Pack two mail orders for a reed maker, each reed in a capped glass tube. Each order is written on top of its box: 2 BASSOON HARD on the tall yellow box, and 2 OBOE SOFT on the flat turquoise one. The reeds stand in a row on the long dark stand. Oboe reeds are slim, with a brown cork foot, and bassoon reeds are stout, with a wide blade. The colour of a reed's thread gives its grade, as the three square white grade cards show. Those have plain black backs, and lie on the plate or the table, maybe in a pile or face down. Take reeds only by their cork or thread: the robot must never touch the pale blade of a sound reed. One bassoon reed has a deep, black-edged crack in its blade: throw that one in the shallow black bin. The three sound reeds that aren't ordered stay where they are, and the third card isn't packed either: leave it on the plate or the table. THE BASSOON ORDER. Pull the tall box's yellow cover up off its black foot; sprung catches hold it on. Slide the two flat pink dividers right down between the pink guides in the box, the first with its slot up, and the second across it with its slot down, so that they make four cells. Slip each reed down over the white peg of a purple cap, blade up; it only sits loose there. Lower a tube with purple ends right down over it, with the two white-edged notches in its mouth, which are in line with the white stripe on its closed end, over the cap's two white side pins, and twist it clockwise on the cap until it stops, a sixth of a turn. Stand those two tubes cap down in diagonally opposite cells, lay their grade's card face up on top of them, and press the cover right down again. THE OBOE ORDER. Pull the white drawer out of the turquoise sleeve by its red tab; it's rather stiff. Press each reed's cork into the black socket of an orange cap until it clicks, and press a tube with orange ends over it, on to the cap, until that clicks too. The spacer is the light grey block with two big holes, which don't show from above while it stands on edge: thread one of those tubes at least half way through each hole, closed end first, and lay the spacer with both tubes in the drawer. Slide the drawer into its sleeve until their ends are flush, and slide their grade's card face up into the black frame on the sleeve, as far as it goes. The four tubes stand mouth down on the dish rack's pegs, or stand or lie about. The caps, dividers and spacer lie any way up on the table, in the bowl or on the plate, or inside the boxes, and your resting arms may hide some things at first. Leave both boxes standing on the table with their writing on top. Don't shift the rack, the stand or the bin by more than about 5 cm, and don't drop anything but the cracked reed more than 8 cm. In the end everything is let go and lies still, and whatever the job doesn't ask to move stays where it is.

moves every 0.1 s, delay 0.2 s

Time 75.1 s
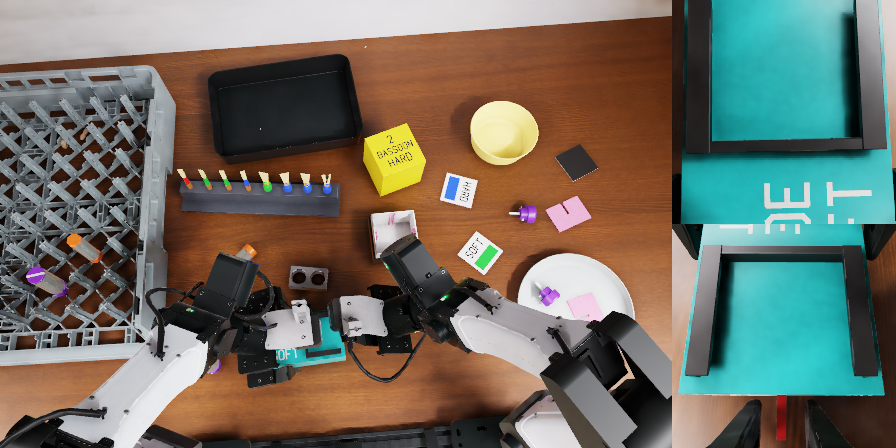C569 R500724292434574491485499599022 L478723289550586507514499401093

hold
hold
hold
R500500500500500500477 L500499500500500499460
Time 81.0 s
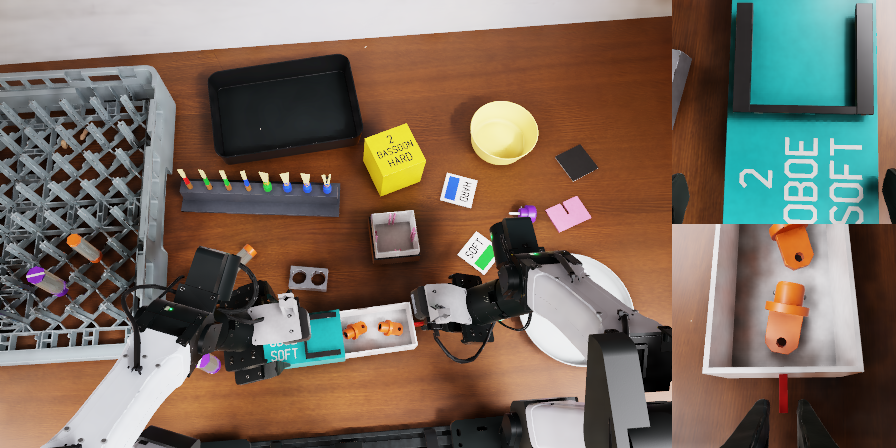C569 R531721295435575491487501599015 L472713289549587508518499402091

L497476511506498502500
L501482519507494504500
L502493529507487506500
L504499537508482507500
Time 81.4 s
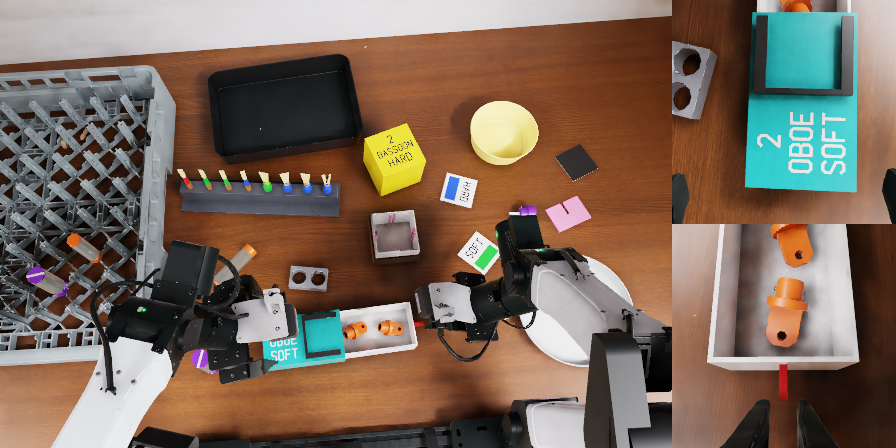C569 R531721296435575491486499599015 L470705292547587515520506402091

L504505540507478506500
L505508541507477505500
L501508528503482504500
L501509526503481502500
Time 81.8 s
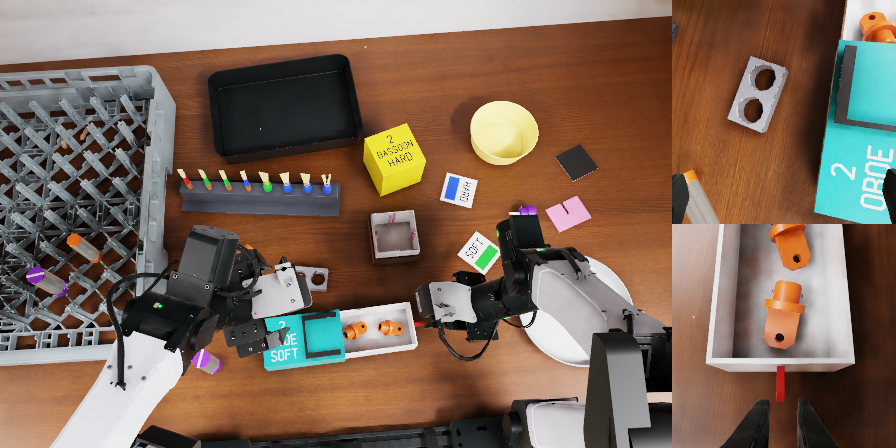C569 R531720296434574491486499599015 L474703306540585535535521409091

L505508532506480500500
L509510534507478498500
L508515530506477497500
L507518527505476495500
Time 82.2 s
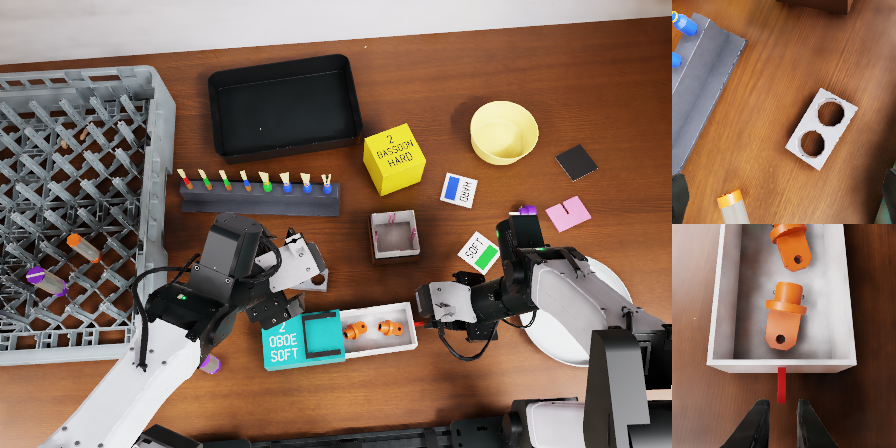C569 R531721296434574491486499599015 L478703317535579551551529419091

L505521522504476494500
L504525517503477493500
L503524515503477492500
L502526511503477491500
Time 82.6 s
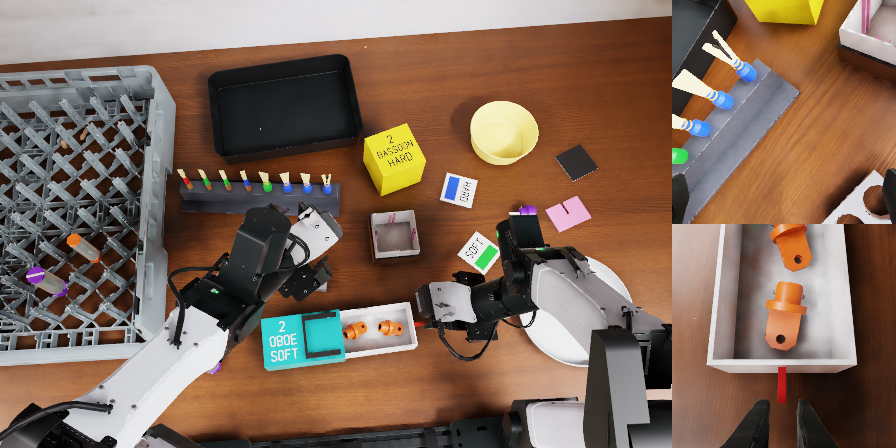C569 R531721296434574491486499599015 L484702329532567567569532435091

L501527508503477489500
L499528503502477488500
L497529500501477488500
L495527500502478487500
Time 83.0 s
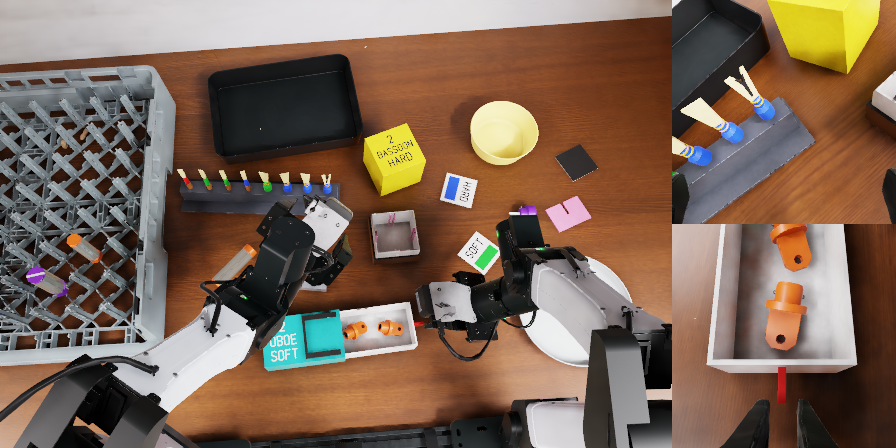C569 R531721296434574491486499599015 L489705334527554579585526453091

L494525501503479486500
L491522505503481486500
L491520507503484488500
L490519504501488493500
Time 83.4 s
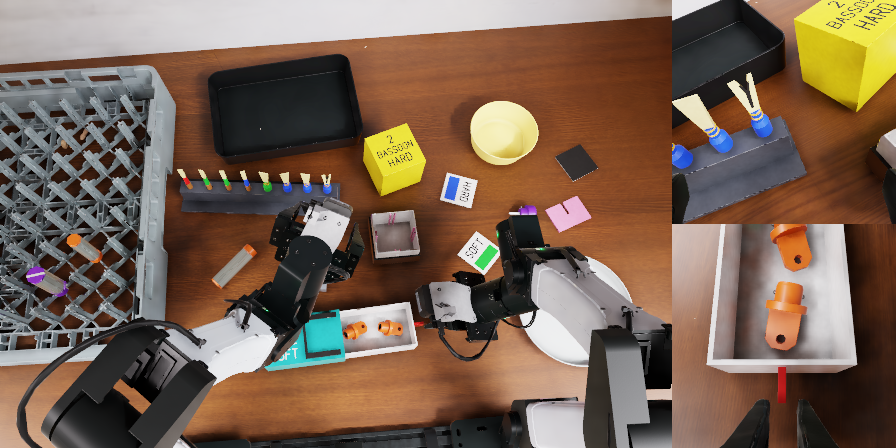C569 R531721296434574491486499599015 L492707337522541588595511471091

L490520502499492496500
L492517503499494498500
L492517504499495499500
L493516505499495500500
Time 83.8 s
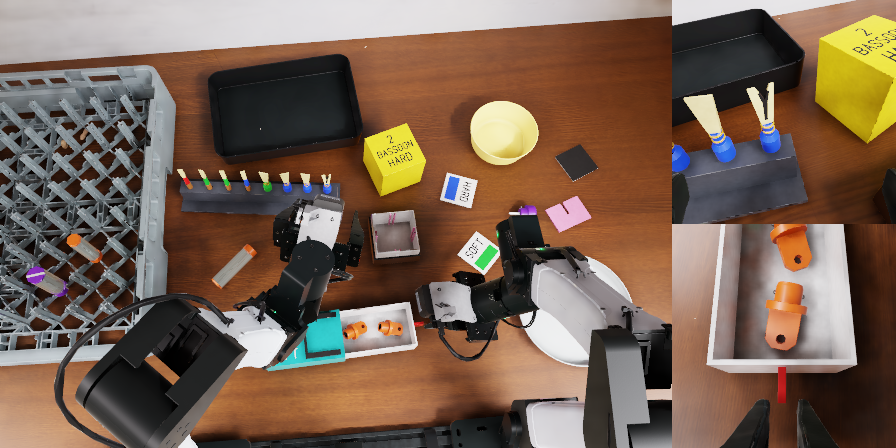C569 R531721296434574491486499599015 L491708340518535592598502480091

L493513507499495499500
L493511509500495499500
L493508509501495499500
L493508507500496500500
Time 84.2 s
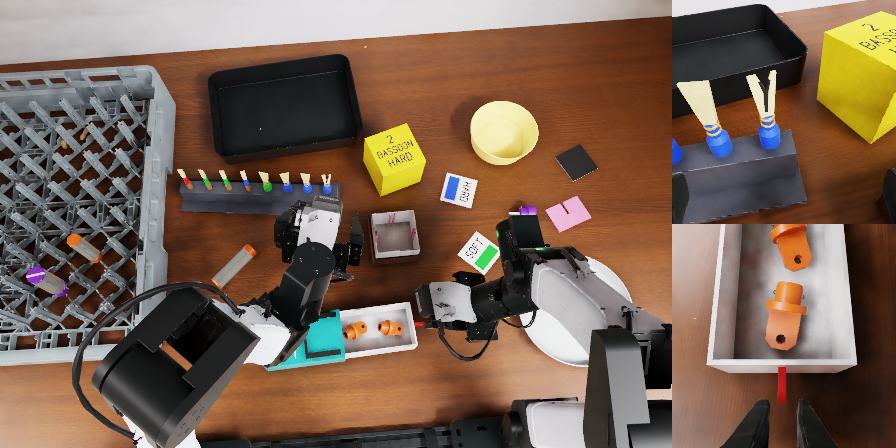C569 R531721296434574491486499599015 L491710341517534592598499482091

L493508504499496501500
L494507504499497501500
L494507504499497502500
L494507504499497502500
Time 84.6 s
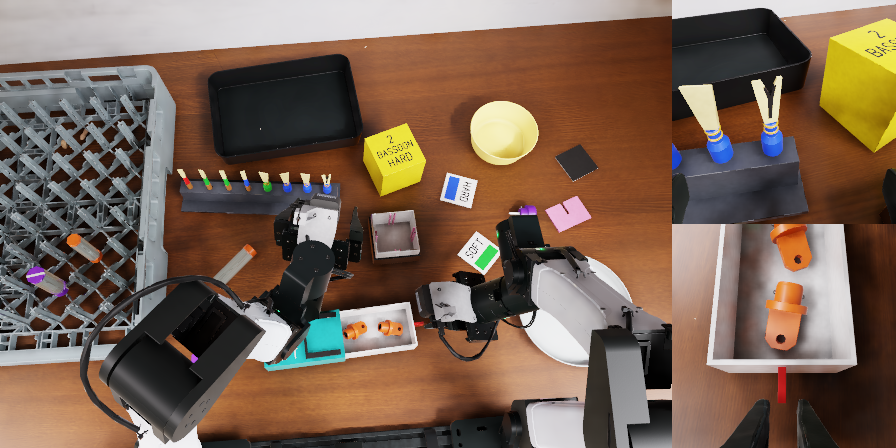C569 R531721296434574491486499599015 L491710342517533593598498483091

L495506502499497502500
L496504501
L498502501
hold
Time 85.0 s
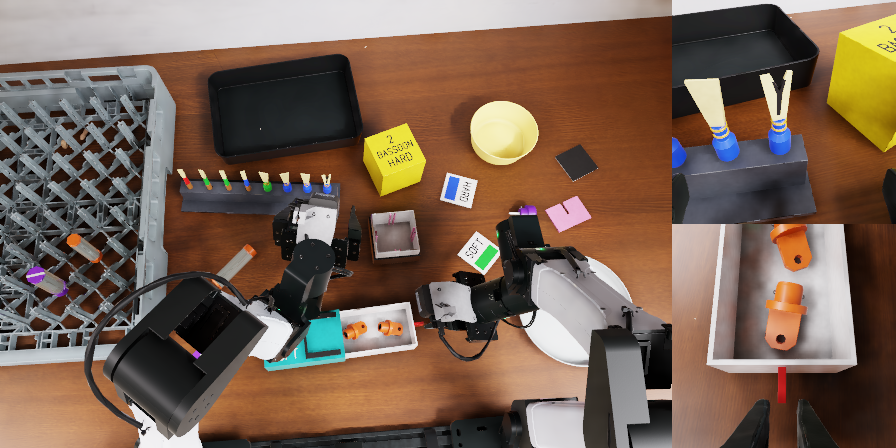C569 R531721296434574491486499599015 L490712343514534593599499485091

hold
hold
hold
L500501499500500500460
L500501500500500500460
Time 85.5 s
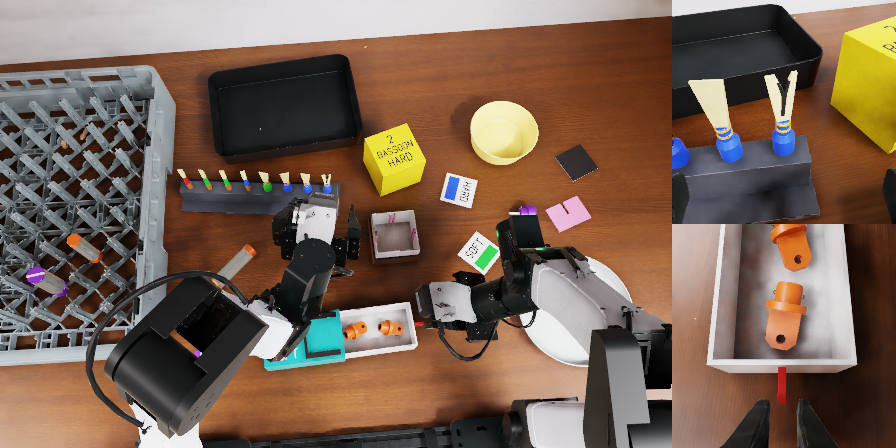C569 R531721296434574491486499599015 L490712343513534593599499486091

L500501500500501500463
L500500500500501500480
L500499499500501500491
hold
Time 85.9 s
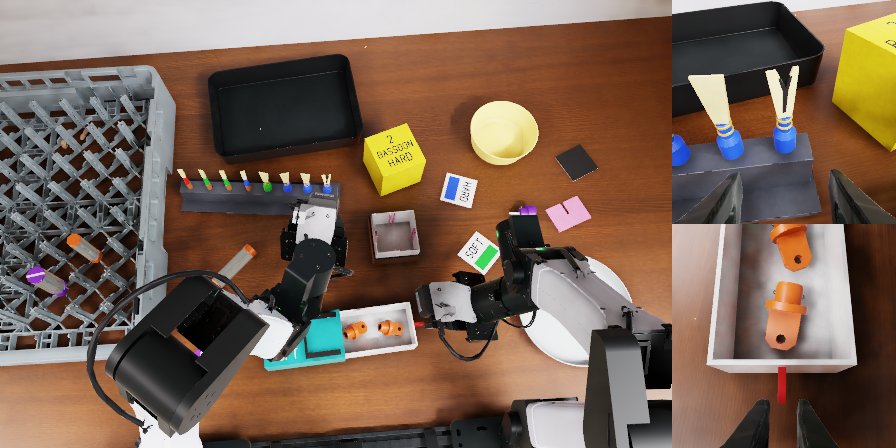C569 R531721296434574491486499599015 L489712343513534593599500486033

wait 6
L501500502
L502501505500502500500
L503502507500503501500
L504502510501503501500
L505502508501503501500
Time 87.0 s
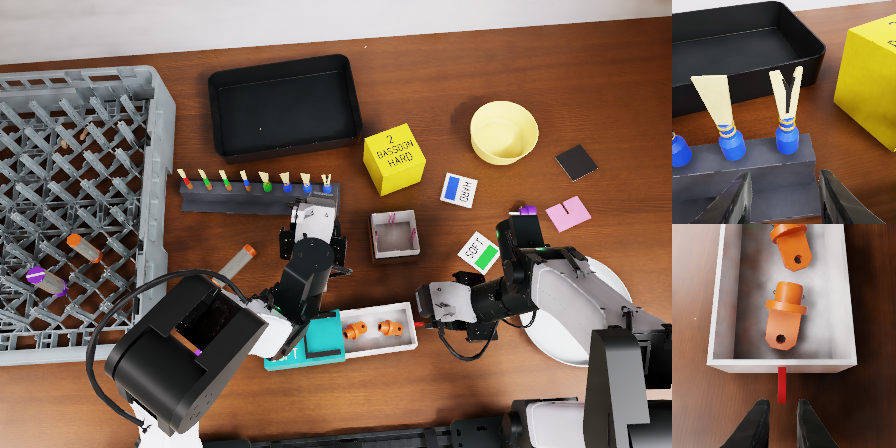C569 R531721296434574491486499599015 L489712344514534593599499486033

L505503509
L505504510
L505504512
L504504512
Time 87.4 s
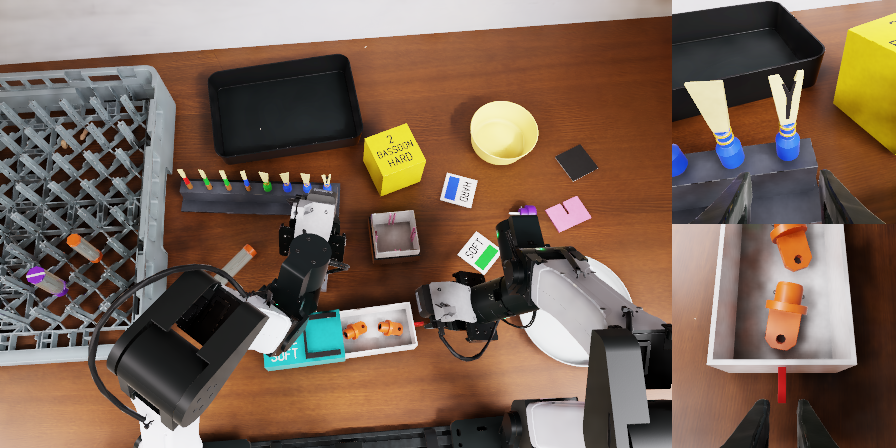C569 R531721296434574491486499599015 L489713346515534593599500484033

L504503512
L504503512
L505504512
L504504511
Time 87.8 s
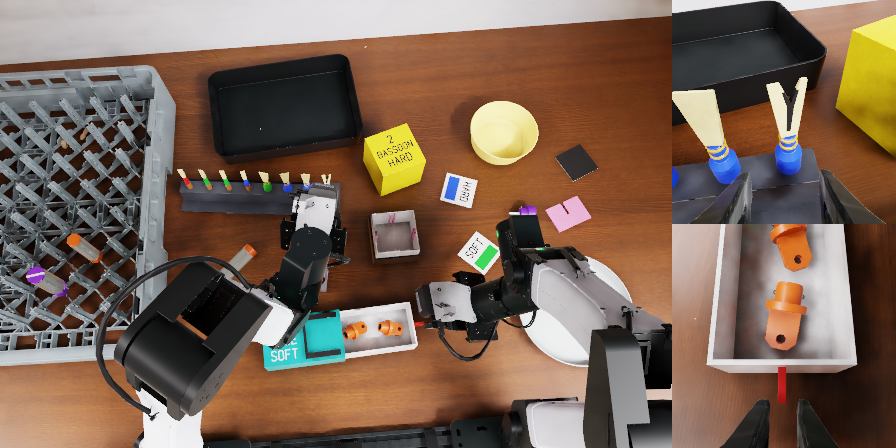C569 R531721296434574491486499599015 L490714348515534593599500484033

L503505511
L503504512
L502505512500500500500
L503504510
